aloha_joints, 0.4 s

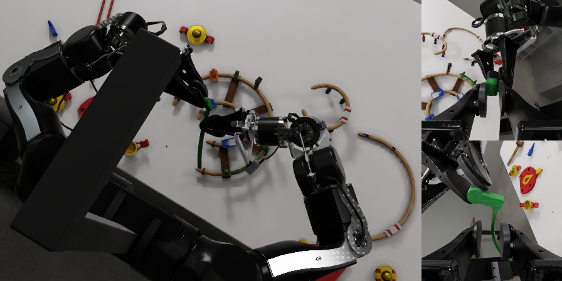R joints 46 33 -65 84 -58 -18 70, 234 24 226, -48 83 -28, 32 -13 -94, 26. L joints -38 -45 40 99 79 34 -69, 270 60 255, -12 -89 -43, -85 -13 52, 16. Camera 38 -107 1193, 18 11 -98, 53 -85 0
[-0.670, -0.788, 0.707, 1.733, 1.373, 0.586, -1.206, 0.20, 0.804, 0.569, -1.133, 1.475, -1.012, -0.320, 1.218, 0.31]

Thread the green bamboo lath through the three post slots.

[-0.670, -0.788, 0.707, 1.733, 1.373, 0.586, -1.205, 0.00, 0.845, 0.631, -1.109, 1.409, -0.915, -0.373, 1.330, 0.31]
